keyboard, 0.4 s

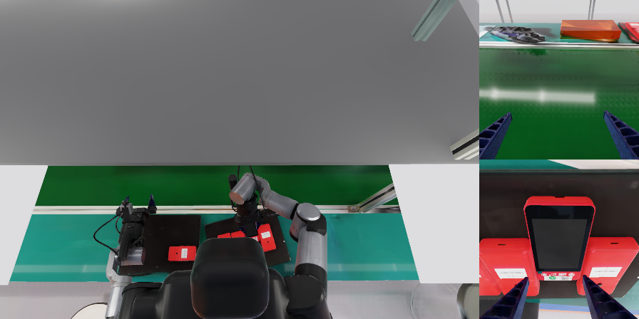R 52 1223 222, 8 94 -35, 97 1 26, 58. L -456 1163 359, -8 26 96, 100 0 8, 103. Camera 1281, 0 90 43, 100 0 0

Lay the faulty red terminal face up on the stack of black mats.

R> a4 r2 w22 k3 l1 z30
